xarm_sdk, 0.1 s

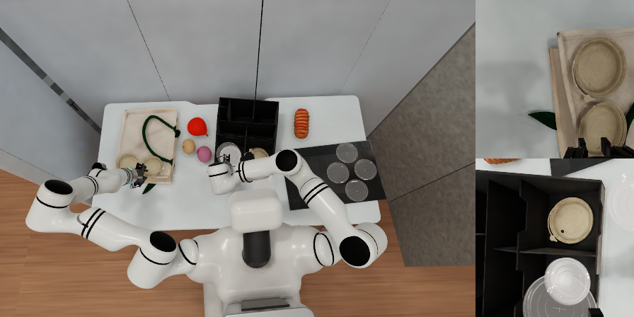R 351 76 132, 41 -3 -91, -91 6 -41, 2. L 332 404 120, 34 -7 -94, 92 -19 34, 23. Camera -40 37 1278, 34 0 -94, -4 -100 -1
right.set_servo_cartesian([350.6, 76.0, 132.3, -155.9, 0.0, -93.9])
right.set_gripper_position(22)
left.set_servo_cartesian([331.6, 404.0, 120.0, 159.9, 0.2, 78.3])
left.set_gripper_position(313)

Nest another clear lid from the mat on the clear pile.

right.set_servo_cartesian([362.0, 72.8, 112.4, -157.0, 1.2, -94.0])
right.set_gripper_position(0)
left.set_servo_cartesian([331.6, 404.0, 119.9, 159.9, 0.2, 78.4])
left.set_gripper_position(311)
